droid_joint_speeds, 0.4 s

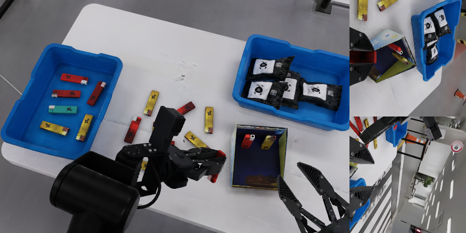R joints 26 -31 9 -119 -2 -13 21, 376 -75 230, 69 72 -6, 70 -64 32, 42. L joints 11 5 -2 -133 2 71 -37, 397 71 130, 53 -63 -57, -50 -78 39, 23. Camera 126 82 874, 42 14 -90, 31 -95 0

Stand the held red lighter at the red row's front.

[-0.17, -0.08, 0.10, 0.05, 0.14, 0.00, 0.12, 0.61, -0.43, -0.09, 0.69, 0.48, 2.31, 0.76, 1.69, 0.89]
